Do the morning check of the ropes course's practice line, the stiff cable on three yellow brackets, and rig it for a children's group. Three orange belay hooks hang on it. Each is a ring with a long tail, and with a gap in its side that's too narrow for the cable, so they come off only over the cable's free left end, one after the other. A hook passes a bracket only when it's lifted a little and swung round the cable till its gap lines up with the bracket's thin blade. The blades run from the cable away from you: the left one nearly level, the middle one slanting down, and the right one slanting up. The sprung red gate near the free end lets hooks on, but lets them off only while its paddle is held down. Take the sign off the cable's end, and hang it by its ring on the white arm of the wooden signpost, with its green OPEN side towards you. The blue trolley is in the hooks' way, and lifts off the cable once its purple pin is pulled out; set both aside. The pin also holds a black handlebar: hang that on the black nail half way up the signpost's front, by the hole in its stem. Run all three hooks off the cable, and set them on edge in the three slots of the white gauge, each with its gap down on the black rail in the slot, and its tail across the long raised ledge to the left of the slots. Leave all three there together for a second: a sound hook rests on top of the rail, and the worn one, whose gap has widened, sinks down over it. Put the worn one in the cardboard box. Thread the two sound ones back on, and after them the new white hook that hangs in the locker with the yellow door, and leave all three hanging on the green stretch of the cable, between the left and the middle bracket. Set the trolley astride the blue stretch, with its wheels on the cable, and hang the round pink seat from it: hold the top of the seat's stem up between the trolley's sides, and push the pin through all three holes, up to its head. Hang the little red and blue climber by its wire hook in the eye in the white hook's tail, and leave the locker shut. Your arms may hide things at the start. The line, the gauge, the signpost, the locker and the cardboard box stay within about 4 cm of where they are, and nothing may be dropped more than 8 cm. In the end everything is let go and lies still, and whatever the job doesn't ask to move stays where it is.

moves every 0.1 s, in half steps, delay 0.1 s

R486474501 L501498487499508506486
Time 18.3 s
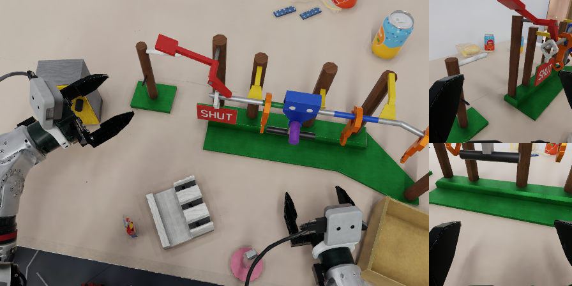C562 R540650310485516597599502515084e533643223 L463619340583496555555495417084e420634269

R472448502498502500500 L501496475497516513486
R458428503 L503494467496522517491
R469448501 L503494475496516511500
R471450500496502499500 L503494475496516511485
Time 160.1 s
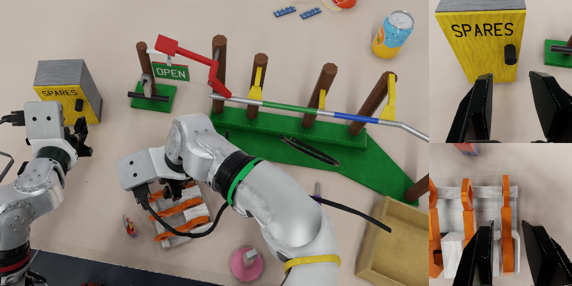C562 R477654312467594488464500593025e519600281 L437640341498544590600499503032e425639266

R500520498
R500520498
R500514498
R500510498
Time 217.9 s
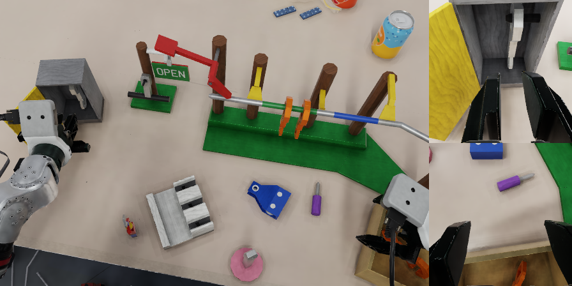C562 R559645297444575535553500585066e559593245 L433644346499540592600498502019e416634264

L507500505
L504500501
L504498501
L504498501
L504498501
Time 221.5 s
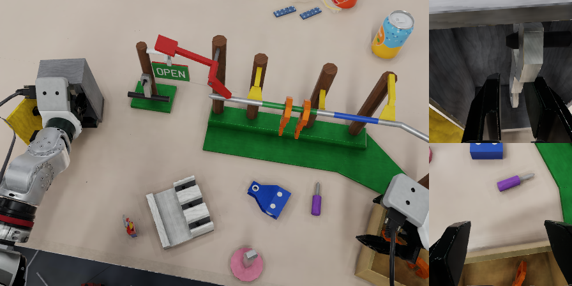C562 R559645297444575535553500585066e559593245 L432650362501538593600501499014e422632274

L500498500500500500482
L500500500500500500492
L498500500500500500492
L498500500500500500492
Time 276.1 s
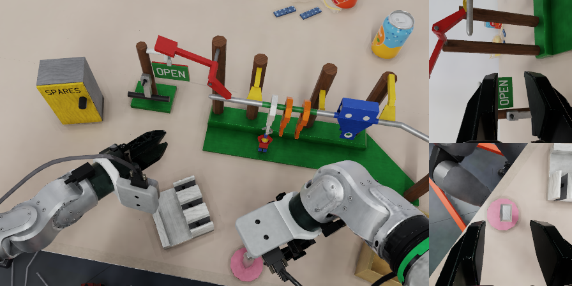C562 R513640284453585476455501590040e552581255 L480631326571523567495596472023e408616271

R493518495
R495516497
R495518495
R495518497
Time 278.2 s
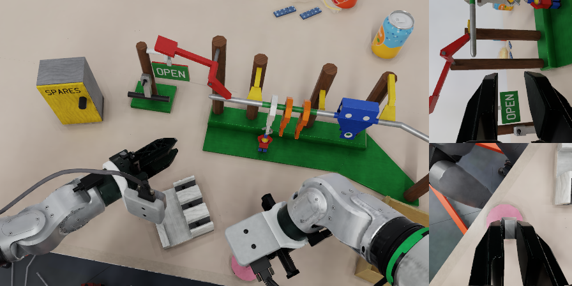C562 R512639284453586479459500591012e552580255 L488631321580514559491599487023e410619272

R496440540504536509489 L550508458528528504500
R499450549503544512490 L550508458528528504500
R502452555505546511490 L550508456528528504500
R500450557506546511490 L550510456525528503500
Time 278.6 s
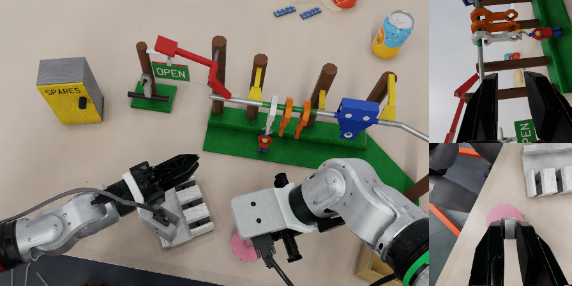C562 R512632290447584491479497598012e552577253 L496631315587508548489599503023e413621274

R500450557506548511490 L550510456525528503500
R502450557506548511490 L532508470517520502500
R502450557507548513490 L517506484509510502500
R502452555508544510490 L505504493
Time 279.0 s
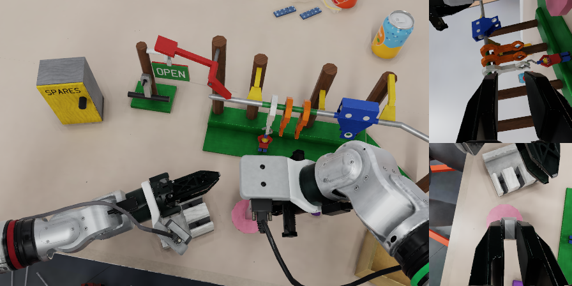C562 R513625299443581509506493600012e551575251 L502632309592505538489598516023e416624276

R502458549506538511490 L503502495
R503464540506532509490e498500502 L503500497
R500474527503520505490 L503500497
R499478523505516503490
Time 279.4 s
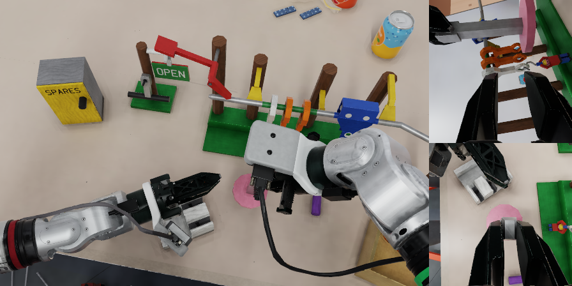C562 R514620305442579522525492596012e551574251 L502633309593505538488598516023e416624276

R501478522505514503490
R499478523505514505490
R498478521505514505490
R498478521505512505490
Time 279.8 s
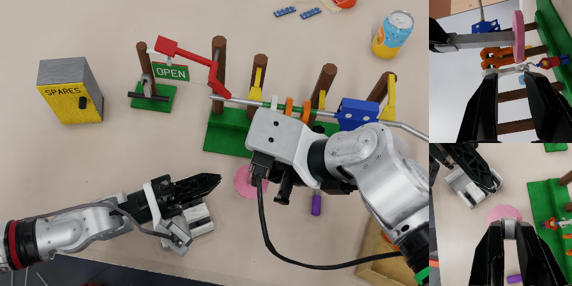C562 R514617308444578528534491593012e551574251 L502633309593505537489598516023e416624276

R498478519505512503490
R498478519505512503490
R497482515505508503490
R496486511503504503490
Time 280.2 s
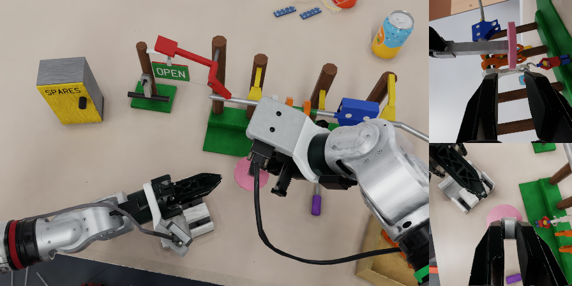C562 R514615310445577532540491591012e550573252 L502632309593504537489598516023e416624276

R498490509
R497490507
R497492505
R497492505
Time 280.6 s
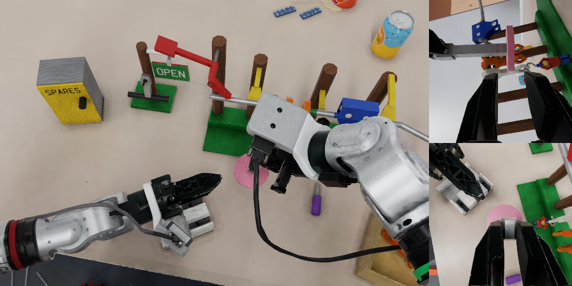C562 R514615310444576532540491591012e550573252 L502632309593504537489598516023e416624276

R499494504
R498496502
R498498500
hold
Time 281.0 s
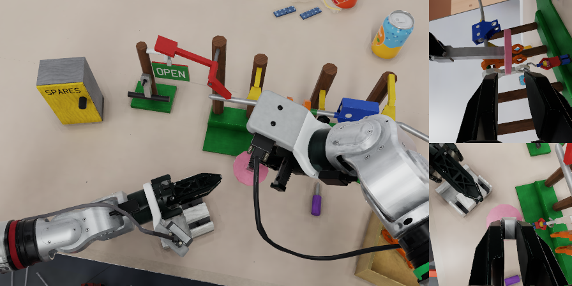C562 R514614311444576533540490591012e550573252 L503632309593504537489598516023e417624277

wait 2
L513500505
L524500509498500502500
L527502512
L521506514497496505500
L515506511499496504500
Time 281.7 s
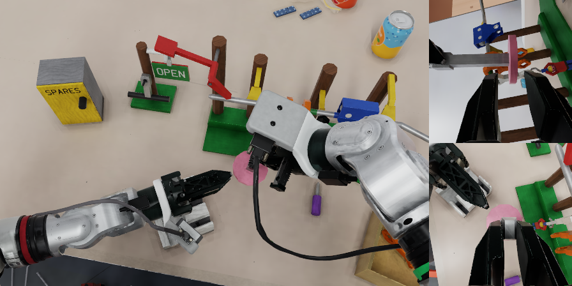C562 R514614311444576533540490591012e550573252 L507632310593505537489598516023e420625278

L514504509
L512504510
L514504509
L512504510
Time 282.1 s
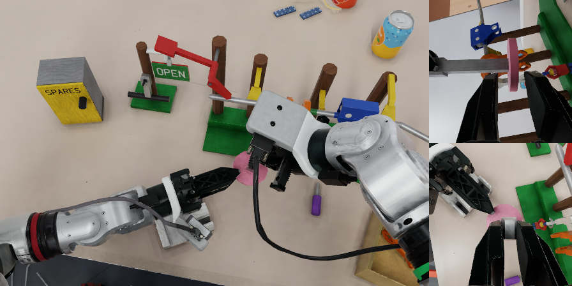C562 R514614311444576533540490591012e550573252 L510632311593505537488598516023e422626280

L510502508
L503502505
hold
hold
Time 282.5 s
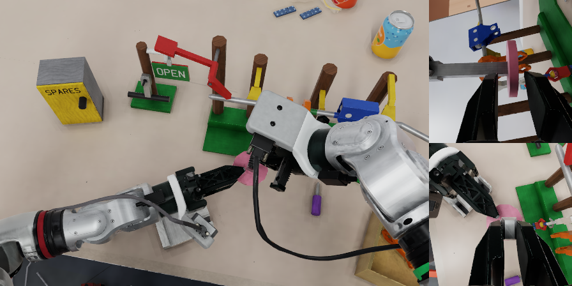C562 R514614311444576533540490591012e550573252 L511632312593506537488598516023e424627280

hold
L498500502498498500477
L498500502498498500477
L500500500500500500489
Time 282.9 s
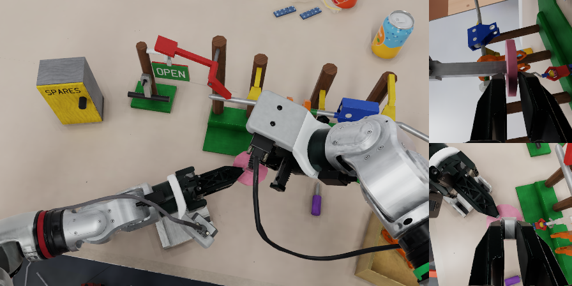C562 R514614311444576533540490591012e550573252 L511633312592506538487598516007e424627280

L500500500500500500494
R500498500500500500525 L500500500500500500494
R500498500500500500525 L500500500500500500494
R518484490501496496519
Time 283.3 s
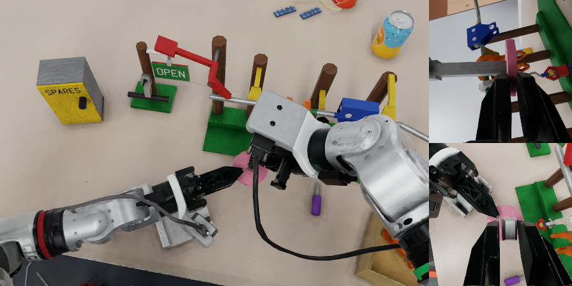C562 R514614310444576533540490591033e550573251 L511633312592507538487598515007e424627280

R537470480502494491500
R545486482508486482500
R540516487509478474500
R531536491510472469500
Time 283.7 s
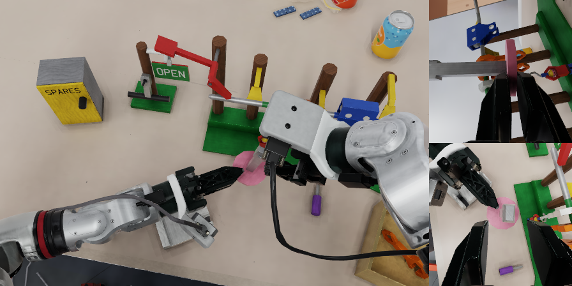C562 R519610308446578532532483593035e551573248 L511633312592507538487598515007e424627280

R525542492511470467500
R525542492511472467500
R525542492511470467500
R527542494511470467500
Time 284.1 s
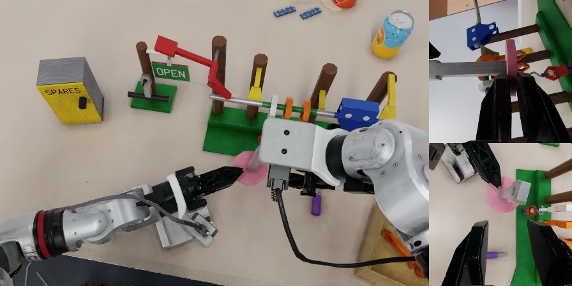C562 R522616307456585530510472595035e552574248 L511633312592507538487598515007e424627280

R527544494511470467500
R527542492511472467500
R525542492512472469500
R525542492512470469500
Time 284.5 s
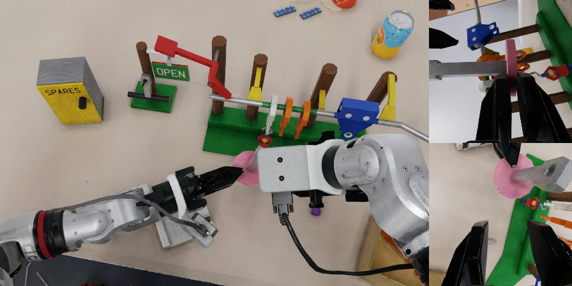C562 R525622306467590530487465593035e553575248 L511633312592506538487598516007e424627280

R525544492512470469500
R525542492511470467500
R525542492511472467500
R525542492511470467500
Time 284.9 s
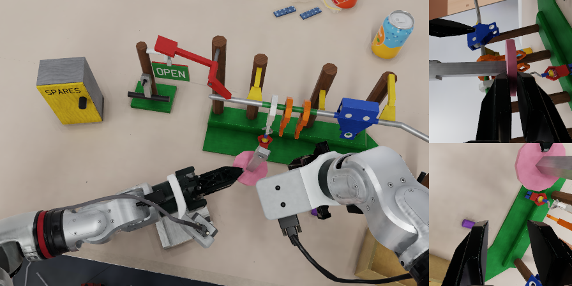C562 R529628306478592532464462585035e553576247 L511633312592506538487598516007e424627280

R525542492512470469500
R525542492510470469500e509518496
R527542492509472467500
R523538495513470466500
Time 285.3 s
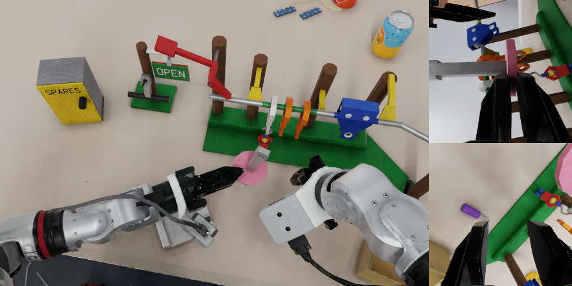C562 R532635304489593534444466575035e554578247 L511633312592506538487598516007e424627280

R522532497515468468500
R523538493512470469500
R525540491512470469500
R523542491511470467500
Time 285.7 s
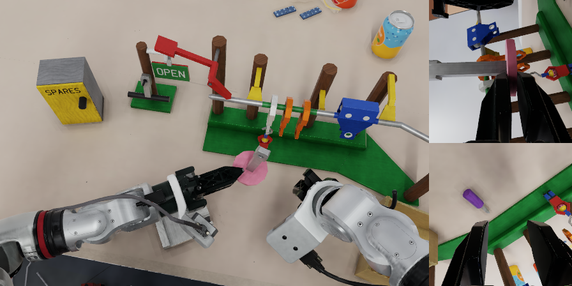C562 R535640304498591541425471560035e555580247 L511633312592506538487598516007e424627280

R525540492511470467500
R523540493511470467500
R523538493514470468500
R515528493508480480500
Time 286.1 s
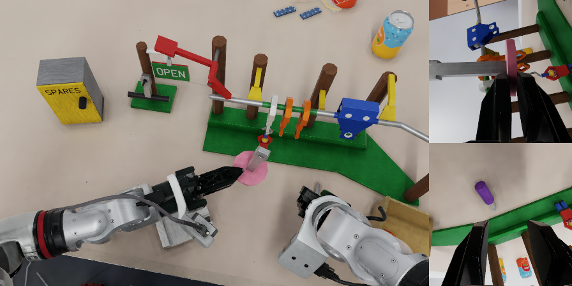C562 R539647303508587549411484542035e556582247 L511633312592506538487598516007e424627280

R513524495508480480500
R513524493506482480500
R512526491506482480500
R507518494504488489500
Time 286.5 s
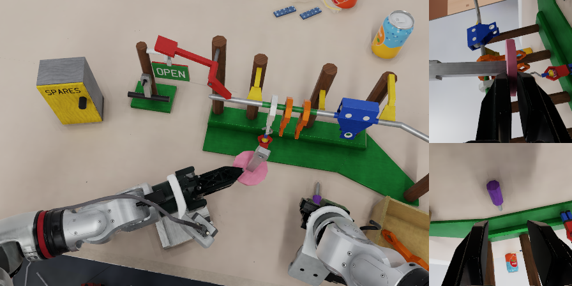C562 R541649303511584553406491534035e556584247 L511633312592506538487598516007e424627280

R507516494504488489500
R507518492504488489500
R508522492503486487500e507518494
R507522492503486487500e507520494
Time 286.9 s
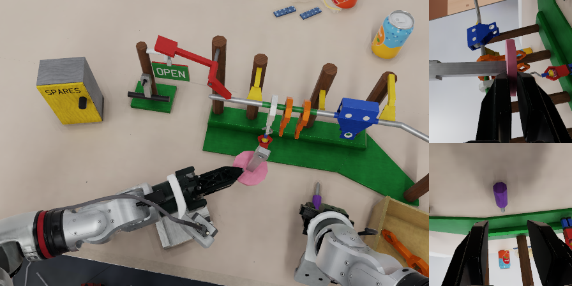C562 R542652302513582556404496527035e557585247 L511633312592506538487598516007e424627280

R505512497505486487500
R504502501506492490500
R503502497503496495500
R503506495
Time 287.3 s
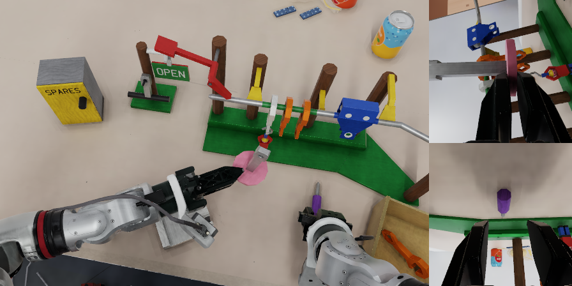C562 R542653303513580559402501521035e557587247 L511633312592506538487598516007e424627280

R503506493
R501506494
R501506494
R501506494
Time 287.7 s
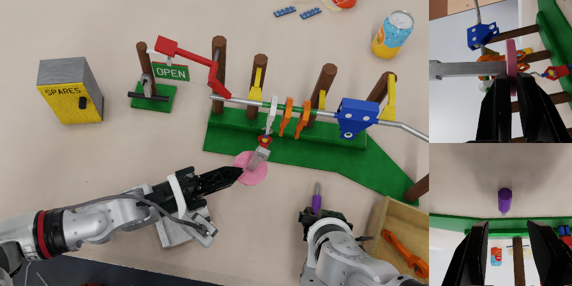C562 R543654302514580559402501521035e557587247 L511633312592506538487598516007e424627280

R501504496
hold
hold
hold
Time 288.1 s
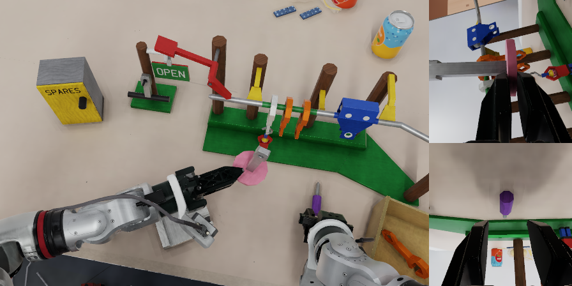C562 R543654302514580559402501521035e557588248 L511633312592506538487598516007e424627280

hold
R502514510
R504526520
R508528527
R510520526
R507512521
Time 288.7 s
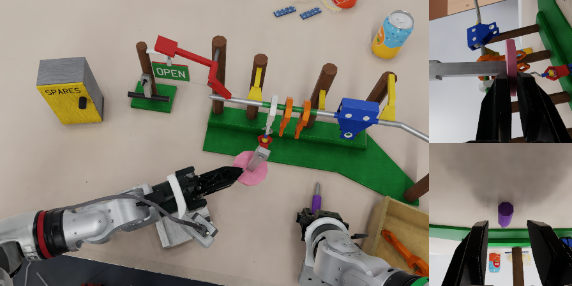C562 R543659304513580558402502520035e557590251 L511633312592506538487598516007e424627280

R506510517
R505508515
R503510516
R503508516
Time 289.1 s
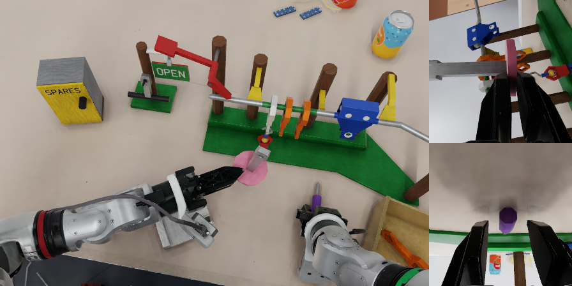C562 R543662306513580558402502520035e556592254 L511633312592506538487598516007e424627280

R506508517
R505506515
R503504512
R502500508
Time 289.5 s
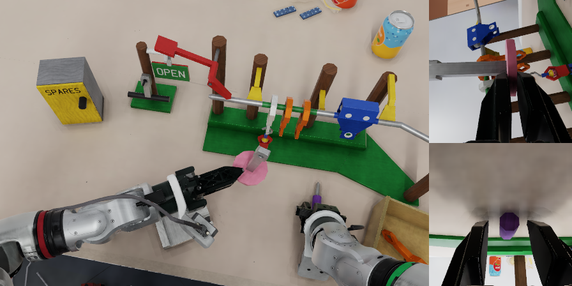C562 R544663308513580559402502520035e555593255 L511633312592506538487598516007e424627280

hold
hold
hold
R502500502500500500465
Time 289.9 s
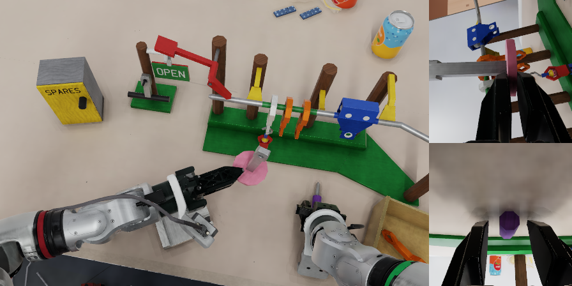C562 R544663309514580559402502520028e555593256 L511633312592506538487598516007e424627280

R502500502500500500465
R500470500500500500479
R500440500500500500486
R500448498498500500487
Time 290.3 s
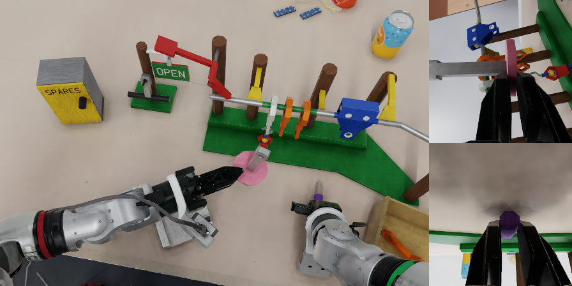C562 R545658309514579560402502521014e556590254 L511633312592506538487598516007e424627281

R495450495497498505486 L521510504495496507494
R499440496498500509490 L540520506492492512494
R502420498500500510490 L553526509492488518494
R501432496496498521490 L558536512491484523494
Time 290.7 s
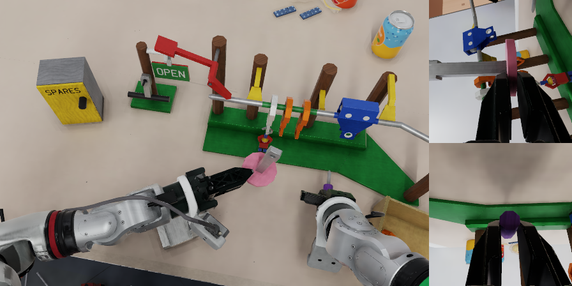C562 R546646309512579560402499522014e556585248 L517635312591512540482598511007e430629282

R505442495495498532490 L565540515490482527494
R508462498496500528490 L546534514493486522494
R512464499498502529490 L548534514493486524494
R513462503499502533490 L554538515491486524494
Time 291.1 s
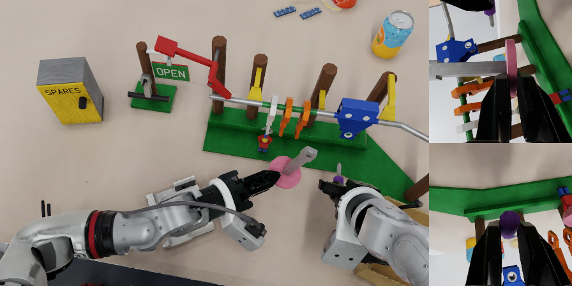C562 R547639308498582557404483521014e557582242 L527641314585526546469595503007e443631284

R513464505500502527490 L551528509494488520494
R513466503500502529490 L546534514493486522494
R513462503501502533490 L554536515493484524494
R511464506500502529490 L551528507494488520494
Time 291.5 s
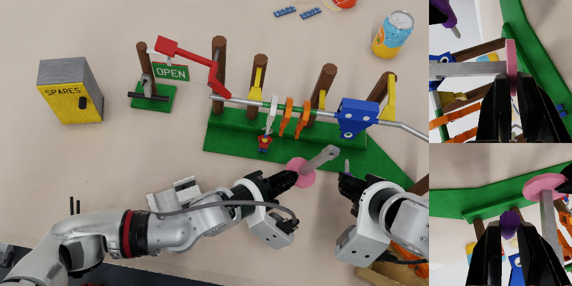C562 R550633308484581556409466523014e557581241 L538645315578538550458591495007e453630285

R514462507501502533490 L521524510497492515494
R514456507500500539490 L498514511498496509494
R520450506501504543490 L505514511
R521454504501504541490 L509518514
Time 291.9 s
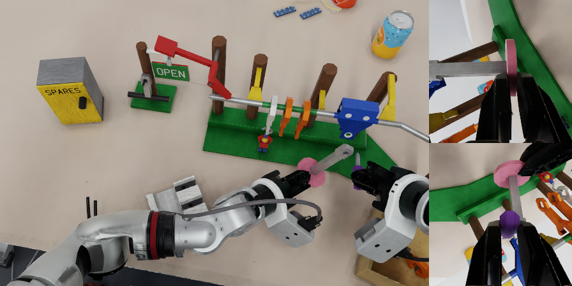C562 R552627309467576556418447524014e556581244 L540649317573544552453588492007e460629284

R517466502500504529490 L508516517
R511480502501502514490 L507510515
R504488501 L509506514
R502494502 L511504514
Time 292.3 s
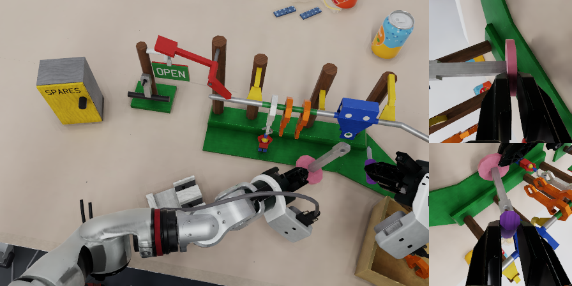C562 R554624309459572556426438525014e555581247 L540653321573544552453588492007e462628284

R503496503 L508502510
R505496503 L508500510
R503496503 L508498510
R500496502 L509496512
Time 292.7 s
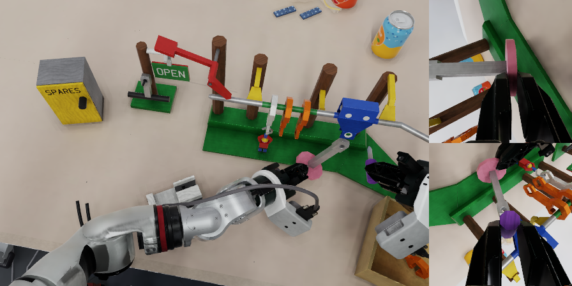C562 R555623309459572556426438525014e555581247 L541654323573544552453588492007e463627284

L508496510
L508496507
L506496501
L506494499
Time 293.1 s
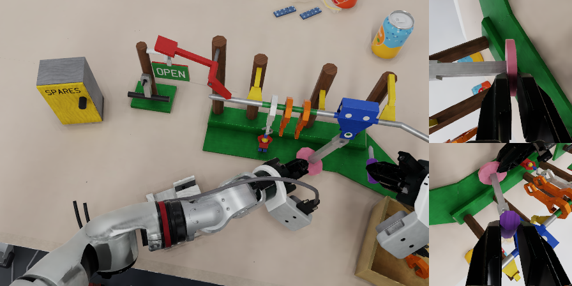C562 R555623309459572556426438525014e555581247 L541654325573544552452588492007e464626284

L507492496
L507492496
L507492496
L503496497
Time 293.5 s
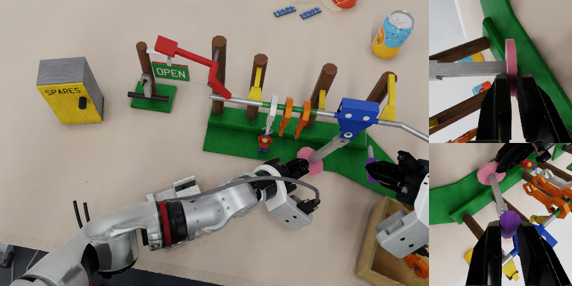C562 R555623309459572556426438525014e555581247 L541653325573544552453588492007e464626284

hold
hold
hold
hold
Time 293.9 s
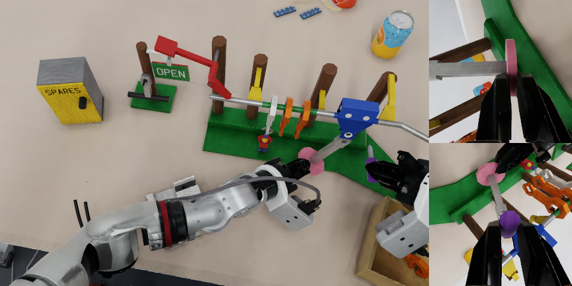C562 R554623309459572556426438525014e555581247 L542653324574544552453588493007e464626285

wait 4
R489504505 L498492500
R479508509 L496486501498500500494
R482506510 L498488498
R482506510500500502490 L498488500
R484506510 L500486502
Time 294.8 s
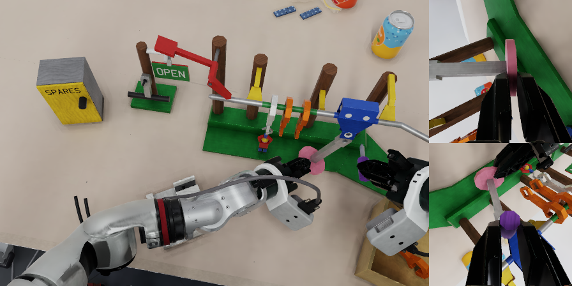C562 R552624310459572557426438525014e555581247 L542651324574544551452588492007e463625285

R481508508 L499484504
R485508505 L499488504
R491508506 L499488504
R494508510 L499486506
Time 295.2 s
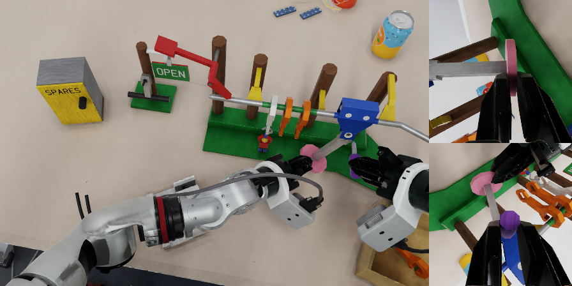C562 R549625312458571556426437525014e555581248 L542649324574544551452588492007e463624286

R496508511 L499482506
R499506513 L499484506
R504504507 L500490502
R503504503 L498496502
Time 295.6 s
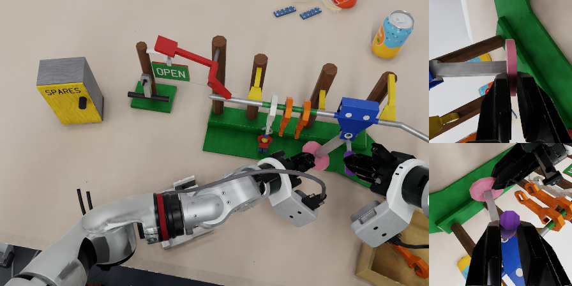C562 R548625313458571556426437525014e555581249 L542647324574544551453588492007e463624286

R504502501
L498498502
R502504500 L498498502
R502504500 L499498504
hold
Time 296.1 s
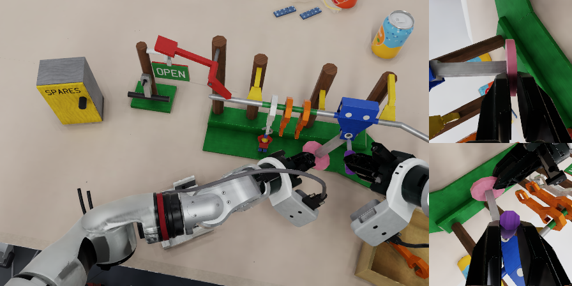C562 R548626313459571556426437525014e555581249 L542646324574544551453588492007e463624286

hold
hold
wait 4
R500498500492500502490 L498500498
R500494500486500503490 L496500499
